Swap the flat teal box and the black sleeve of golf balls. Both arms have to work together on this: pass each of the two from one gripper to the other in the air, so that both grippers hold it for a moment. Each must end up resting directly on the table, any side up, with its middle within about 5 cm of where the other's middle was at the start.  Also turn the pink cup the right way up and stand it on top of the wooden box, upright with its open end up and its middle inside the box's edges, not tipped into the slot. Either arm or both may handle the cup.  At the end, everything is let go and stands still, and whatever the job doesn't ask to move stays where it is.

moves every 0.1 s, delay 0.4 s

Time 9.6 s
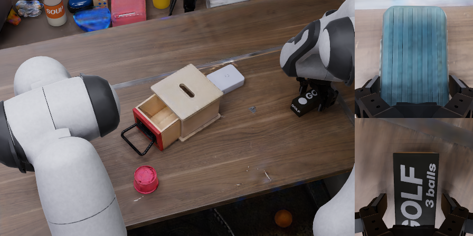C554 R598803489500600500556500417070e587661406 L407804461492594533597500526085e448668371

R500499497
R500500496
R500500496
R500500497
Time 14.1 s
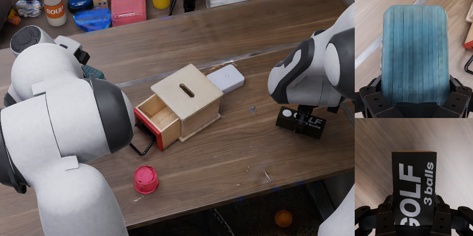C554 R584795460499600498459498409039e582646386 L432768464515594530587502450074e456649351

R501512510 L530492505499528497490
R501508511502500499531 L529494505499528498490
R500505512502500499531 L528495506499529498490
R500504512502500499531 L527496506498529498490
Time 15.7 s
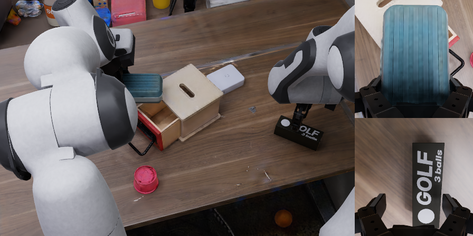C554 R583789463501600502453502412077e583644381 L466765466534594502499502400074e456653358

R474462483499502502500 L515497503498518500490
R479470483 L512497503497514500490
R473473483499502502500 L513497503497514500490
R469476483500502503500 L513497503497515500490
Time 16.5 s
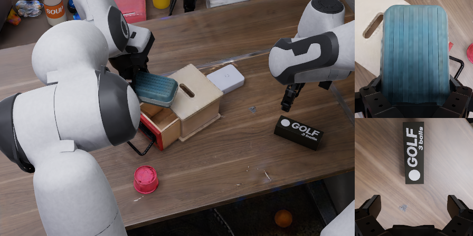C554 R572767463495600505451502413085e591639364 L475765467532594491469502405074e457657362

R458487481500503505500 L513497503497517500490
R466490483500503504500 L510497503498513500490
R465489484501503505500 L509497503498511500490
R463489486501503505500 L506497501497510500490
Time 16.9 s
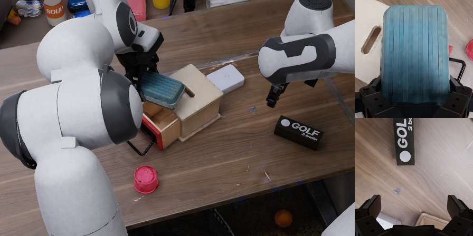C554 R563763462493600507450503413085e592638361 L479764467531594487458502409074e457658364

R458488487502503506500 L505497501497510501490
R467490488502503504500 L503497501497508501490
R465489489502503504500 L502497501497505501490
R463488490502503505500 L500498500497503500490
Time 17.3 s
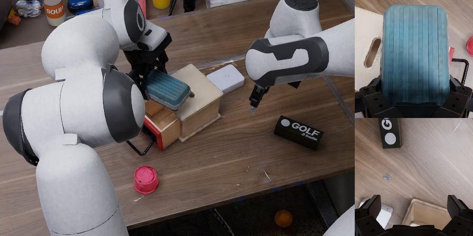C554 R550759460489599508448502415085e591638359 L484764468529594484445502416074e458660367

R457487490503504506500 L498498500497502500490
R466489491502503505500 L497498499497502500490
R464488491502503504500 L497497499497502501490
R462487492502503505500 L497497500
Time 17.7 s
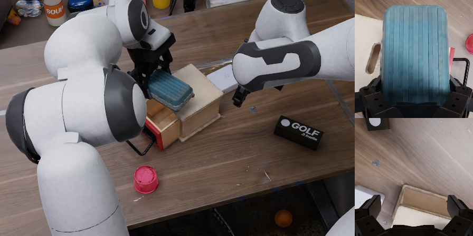C554 R539757458485598511446501416085e590638358 L485764468528594482440502420074e459661368

R456486493503504505500 L499498501
R465489494502503504500
R467491494502503504500
R471493496501503504500
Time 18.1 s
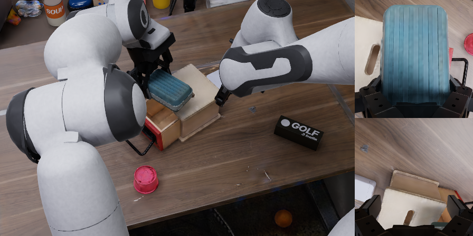C554 R528754456481597514444501417085e589637357 L485764468528594480439501421074e458662368

R472494497501503503500 L499501499
R474496497501502503500 L498500499
R476497498501502502500
R480498498
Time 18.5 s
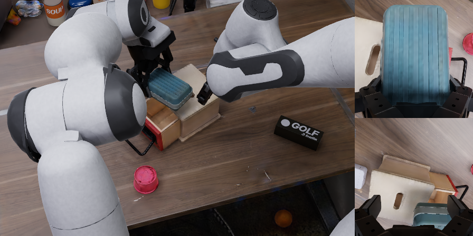C554 R517750454477596518442501419085e588637357 L485763468527594479438500421074e458662369

R483499499500502502500
R486499499
R487499499
R487499499
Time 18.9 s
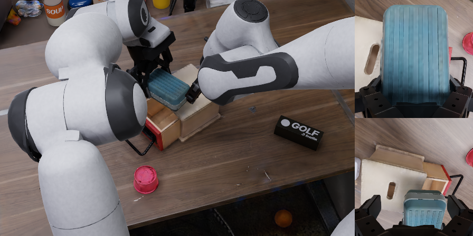C554 R510748454475595520440501420085e587638357 L485764468527594479438500421074e459662369

R486499499500501501500
R489499499
R492500499
R495501499
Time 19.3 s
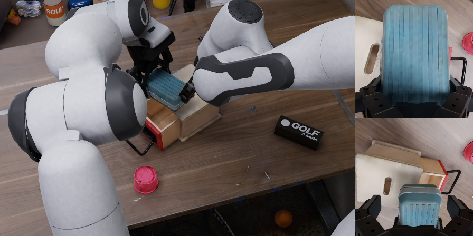C554 R507748453474594520440500420085e585638357 L485764468527594479438500421074e459662369

R496501499
R496501499
R497501499
R498500500
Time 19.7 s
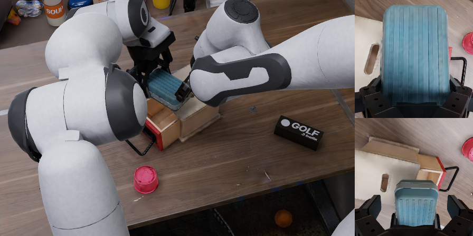C554 R505747453473594521440500420085e585638358 L485764468527594479438500421074e459662369

hold
hold
hold
hold
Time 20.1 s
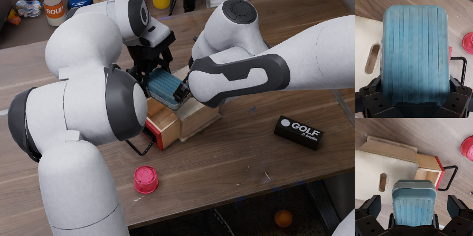C554 R504747453473594520439500421085e584638358 L485763469527594479438500421074e459662369

hold
hold
hold
R503508497
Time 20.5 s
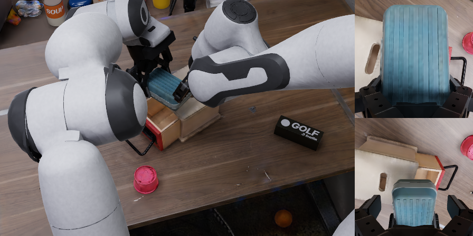C554 R504747453473594520439500421085e584638358 L485763469527594479438500421074e459662369

R505515496
R507528495501500500500
R507539494
R506541494
R503538495
R501527498
R499517501
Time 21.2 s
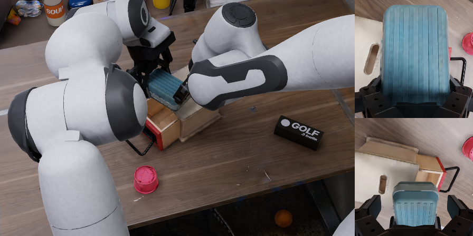C554 R504751453473594521438500421085e583638360 L485764468527594479438500421074e459662369

R497509502
R495504504
R493501505
R492501506
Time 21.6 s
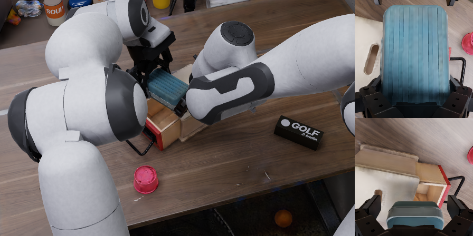C554 R505761452474594521438500422085e579639364 L485763468527594479438499421074e459662369

R491501507
R491501507
R491501507
R491501507
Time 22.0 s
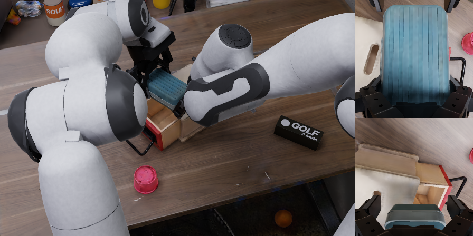C554 R504763453474594521438501422085e577640366 L485763468527594479438499421074e459662369

R491501506
R491502506
R490502506
R490501506
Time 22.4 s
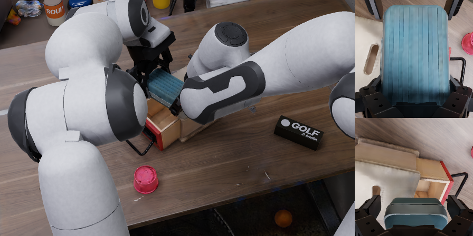C554 R502763455474594522438501422085e575641367 L485764468527594479438499421074e459662369

R490501505
R491501505
R491501505
R491501505
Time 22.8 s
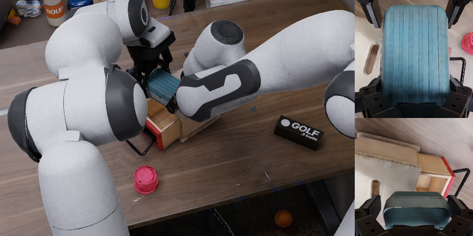C554 R499763457473594522438501421085e574642369 L485764468527594479438499421074e459662369

R493501503
R496501501
R498501499
R499500498
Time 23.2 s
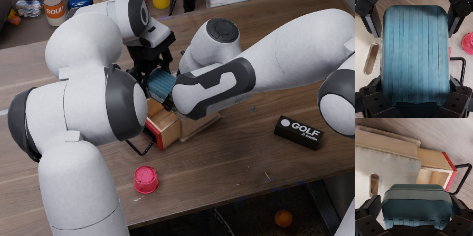C554 R497763459473594523439502421085e572642370 L485764468527594479438499421074e459662369

R499500497
R499500497
R499500497
R499500498
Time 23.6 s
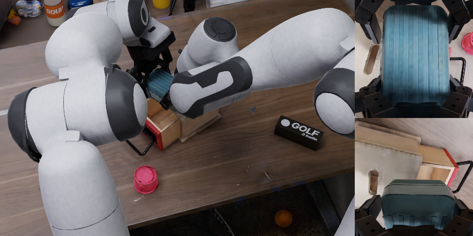C554 R496763460473593523439502421085e571643371 L485763468527594479438499421074e459662369

hold
hold
hold
R502500501
R502500501
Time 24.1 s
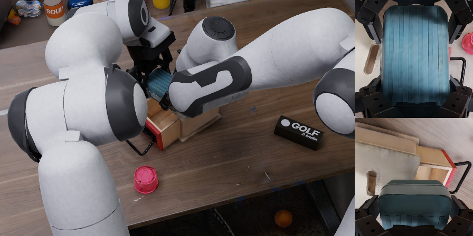C554 R495763460473594522439501421085e571643371 L485763468527594479438500421074e459662369

R502500501500500500460
R501500500500500500460
R501500500500500500460
R501500500500500500460
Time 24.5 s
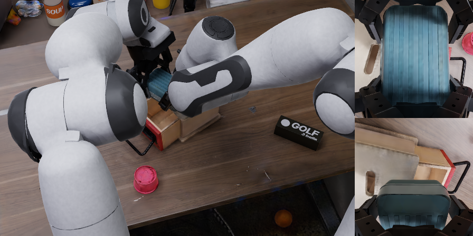C554 R495763459473594521439500421085e571643371 L485763468527594479439500421074e459662369

R501500500500500500460
R501500500500500500460
hold
hold
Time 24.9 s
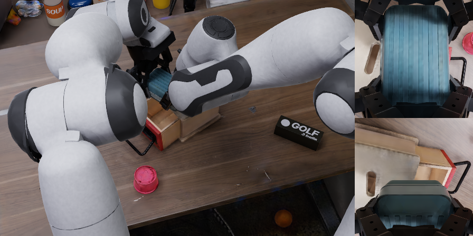C554 R495763460473594521438500421074e571643371 L485764468527594479439500421074e459662369

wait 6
L500500499500500499514
L500500499500500499510
L500500499500500499510
L500500500500500500506
hold
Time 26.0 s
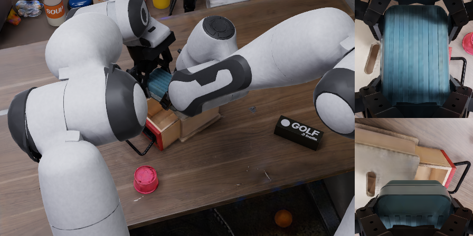C554 R495764460473594521438500421074e571643371 L485764468527594479439500421074e459662369

R498499498
R498499498
R498499498
R498499498
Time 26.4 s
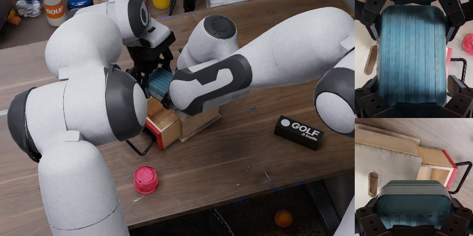C554 R496764460473594521438500421074e571643372 L485764468527594479439500421085e459662369

R499499499
R499499499
L497496502
L495492503
L494488505
L493485506
R507499494 L489478508
R515499489 L486471510
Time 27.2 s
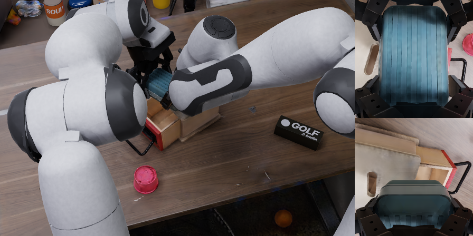C554 R496764460473594521438500421074e571643371 L485764468527594479439500421085e459662369

R530500485 L483465511499498500500
R543499484500499500490 L481461512499496500500
R545497486 L483465510498494500500
R550496496502498501490 L489476503498490500500
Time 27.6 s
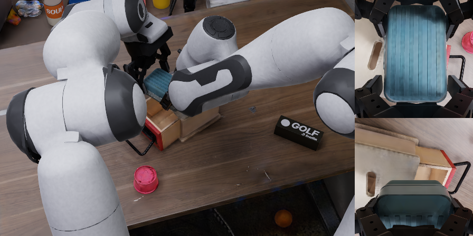C554 R496764459473594521439500421074e571643371 L483760470527594480440501420085e458661368

R551496503502497501490 L496487497498486499500
R553497509503496501490 L500494492497483499500
R541498508503497501490 L501499491498486500500
R541499509502497500490 L501500490499485501500
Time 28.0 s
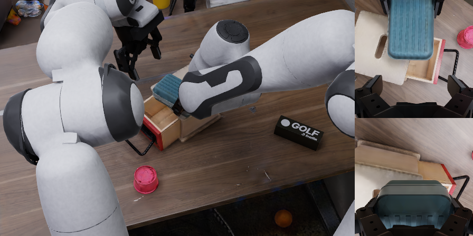C554 R504765456474595519439499421074e575641368 L477749473528594482442501418085e458661367

R541499509501496500490 L501500490499483501500
R546500511501496500490 L501499488500481501500
R537499508501497500490 L500499490500485501500
R539499508500497500490 L500498489500485501500
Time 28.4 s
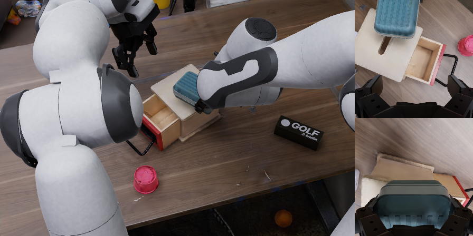C554 R518764458472594519441499419074e580640366 L477747472531594484453500412085e457659365

R540499508500496500490 L500498489500483501500
R545499509500496500490 L501498488500481501500
R537499507500497500490 L500499490500485501500
R539499508500497500490 L500499489500485501500
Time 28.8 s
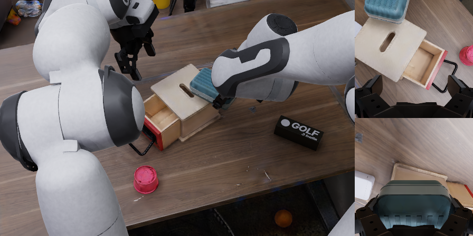C554 R529765462472594519443500418074e582639366 L477747470533594488466500406085e458656361

R540499508500496501490 L500498489500483500500
R544499510500496501490 L501498489500481500500
R535499509500497501490 L500498491500485501500
R537498511500497501490 L500498490501485501500
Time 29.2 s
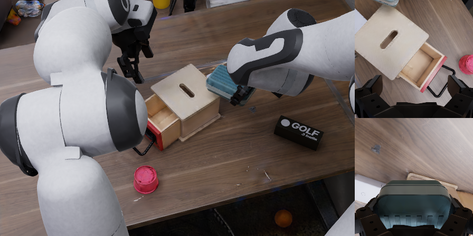C554 R540765466472594519445500416074e585639366 L477746468534594492479499402085e460652357

R537498513500496501490 L501498490501483501500
R542498516500495500490 L502498489501481500500
R534498514500496500490 L501498490500485500500
R536500515500497500490 L501497491500485501500
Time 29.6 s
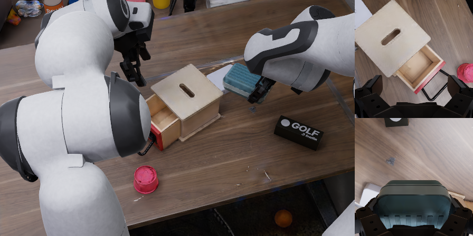C554 R551766468471594518448500415074e587639366 L477746466535594497494499400085e461649353

R538502516500496500490 L500497492500485501500
R544503518500496500490 L501497492501483501500
R536504517500497500490 L501497493501487500500
R538505518499497499490 L502497493501489500500
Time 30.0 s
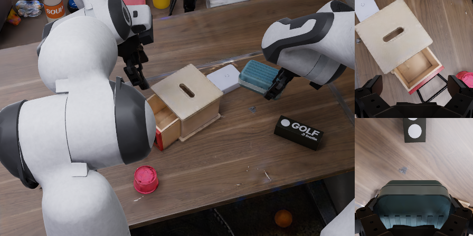C554 R562765471470594517451500413074e589639367 L478746463535594502508499400085e463647349

R539506519499496499490 L502497495500490500500
R544507520499496499490 L502498496500490500500
R536507518499497499490 L502498498500492500500
R538510518499497500490 L502498499501495500500
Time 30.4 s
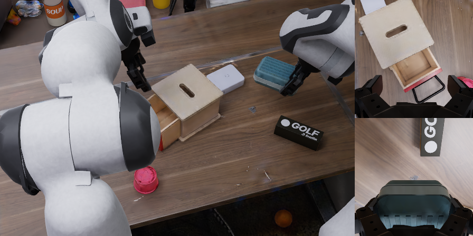C554 R571764474469594517453500412074e590639368 L477745462534594506520500402085e465645345

R539513519499496500490 L502498500501497500500
R545516520499496500490 L502498501
R537515517499497499490 L502498502
R535523517 L503498502
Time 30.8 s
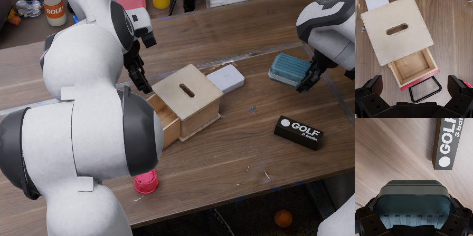C554 R582765477469594516455500410074e591640371 L477745460533594508527499404085e466644343

R531531516500497499490 L503499502
R532538516499497499490 L503499501
R526532513499497499490 L502500500
R521538512
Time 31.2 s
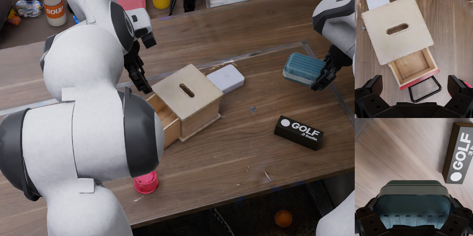C554 R594767481468594515458500409074e591642378 L477745460533594509528499404085e466643342

R515542511
R513548511
R512540510
R512540510
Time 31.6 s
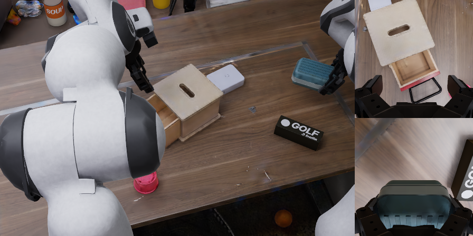C554 R601775483469594514460500408074e590646386 L478744460533594510529500404085e466643342

R510537510
R509535510
R509533508
R509529508
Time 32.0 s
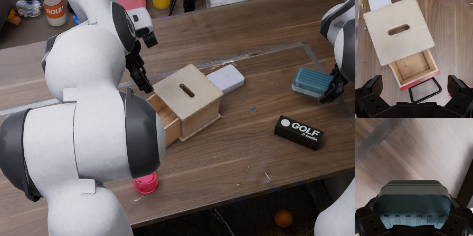C554 R602786484467594512461498408074e589651394 L478745460533594510530500404085e466643342

R509521508
R509518508
R509516508
R509516507
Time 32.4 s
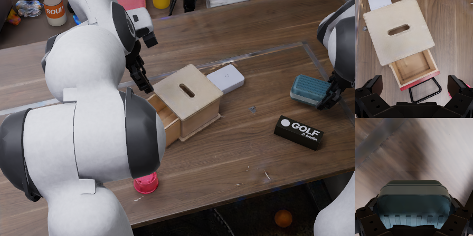C554 R602793484467594512461498408074e589654399 L478745460533594510530500404085e466643342

R509517506
R509518506
R509518506
R509515506
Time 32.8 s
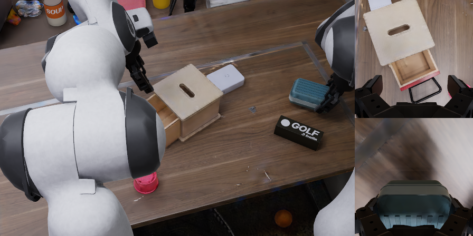C554 R602797484467594512461498408074e588657402 L478745460533594510529500404085e466643342

R509512507
R509509507
R508508507
R508507506
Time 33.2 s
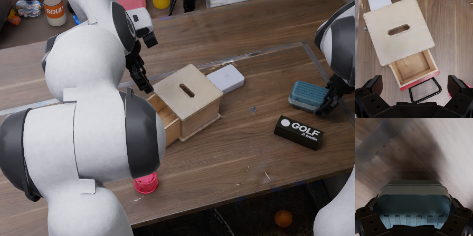C554 R603800484467594512461498408074e588658403 L478745460533594510529500404085e466643342

R508507505
R507507504
R505506503
R503503502
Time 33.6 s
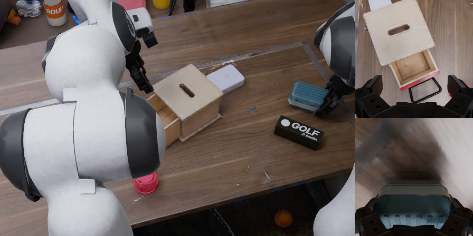C554 R603801485467594512461498408074e588659404 L478745460533594510529500404085e466643342

hold
hold
hold
hold
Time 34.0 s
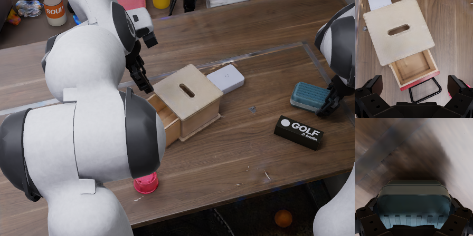C554 R605803486469594513461500408074e589660406 L478745460533594510529500404085e466643342

hold
R499499499500500500514
R499499499500500500510
R499499499500500500510
R499499499500500500506
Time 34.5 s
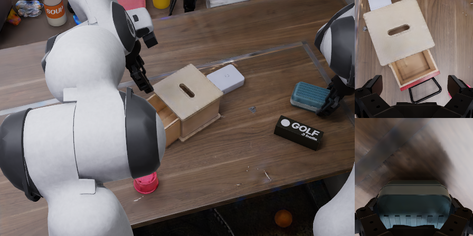C554 R605803486469594513461500408074e589661406 L478745460533594510529500404085e466643342

hold
hold
hold
hold
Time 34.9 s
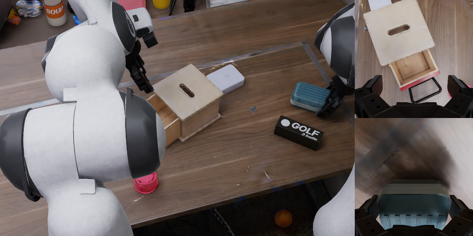C554 R605803486469594513461500408084e589660406 L478745460533594510529500404085e466643342

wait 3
R500495499
R501491499
R502483498
R503476497
R505461494
R506449490
R498446473497501501500
R490448456497503502500
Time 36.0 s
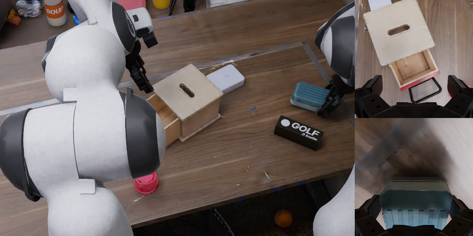C554 R605802487469594514461501408084e589660405 L478745460533594510529500404085e466643342

R482466443496504503500
R477484436496504503500
R477498436497504501500
R485503451497503500500
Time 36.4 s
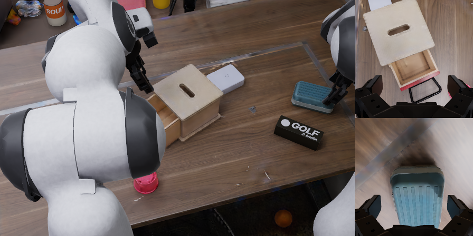C554 R607790487471594516461504408084e590654398 L478745460533594510529500404085e466643342

R486504457498504500500
R486503465499504500500
R487502468499505500500
R487501471499504500500
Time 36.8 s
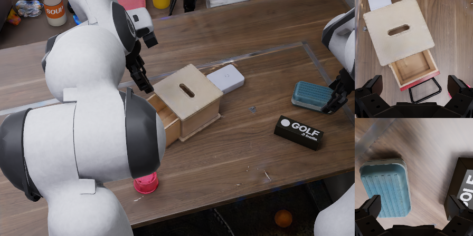C554 R602784473469594515459501409084e591646385 L478745460533594510529500404085e466643342

R488500474500503500500
R491499482
R492498485
R493499487500502501500
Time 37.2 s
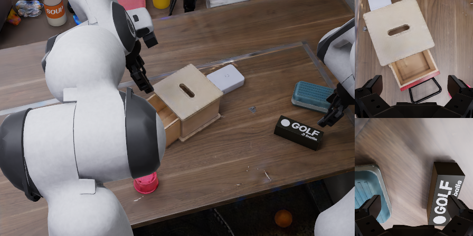C554 R599786464470594515457500410084e591643380 L478745460533594510529500404085e466643342

R494499487
R494500486
R494500486
R493500486500501500500
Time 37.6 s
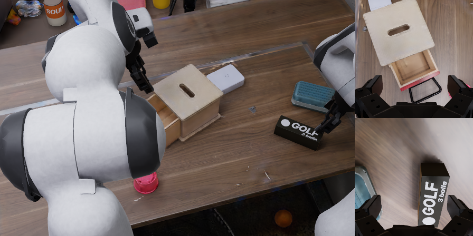C554 R597787459470594515455501410084e591642377 L478745460533594510529500404085e466643342

R494500489
R495499492
R496499494
R497498496
